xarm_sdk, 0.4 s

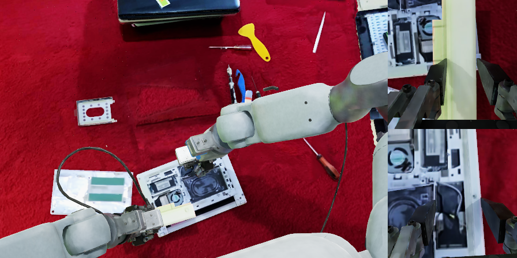R 310 -13 21, -4 43 -90, 100 6 -2, 53. L 189 105 90, -1 -41 -91, -100 2 0, 34. Camera 130 24 1329, 20 -6 -98, -30 -95 0
right.set_servo_cartesian([310.3, -13.1, 21.2, -178.6, -25.5, 92.7])
right.set_gripper_position(440)
left.set_servo_cartesian([188.9, 105.3, 89.7, 179.7, -24.2, -91.0])
left.set_gripper_position(282)

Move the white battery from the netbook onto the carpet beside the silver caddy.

right.set_servo_cartesian([310.2, -13.1, 21.2, -178.6, -25.6, 92.8])
right.set_gripper_position(251)
left.set_servo_cartesian([227.6, 157.0, 88.6, 179.6, -23.7, -94.0])
left.set_gripper_position(123)
